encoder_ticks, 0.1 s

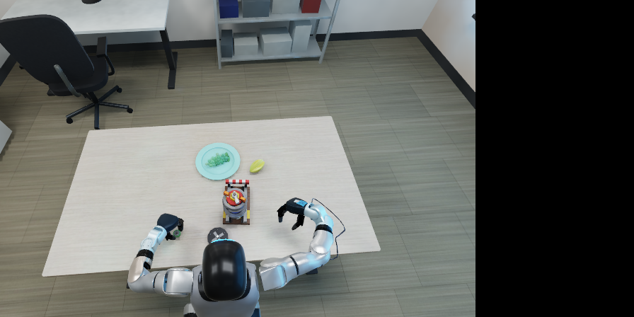R joints -43 -81 53 42 28 -61 36, 226 -258 143, -66 51 -56, 64 77 -5, 46, tips -56 55 113, -54 110 120, -62 49 36. L joints -18 56 -25 17 29 -19 -1, 260 227 38, -14 -11 -98, 80 -60 -5, 31, tips 2 62 124, 3 102 131, 42 42 54. Camera -154 -32 1215, 56 -3 -83, -7 -100 -1
1559,1130,2651,2528,2366,1349,2452,46,-56,55,113,-54,110,120,-62,49,36,1847,2686,1760,2237,2379,1831,2036,31,2,62,124,3,102,131,42,42,54

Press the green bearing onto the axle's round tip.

1560,1125,2643,2537,2383,1332,2452,43,-56,54,113,-54,110,120,-62,49,36,1835,2740,1807,2073,2298,1908,1914,17,2,62,124,3,102,131,42,42,54
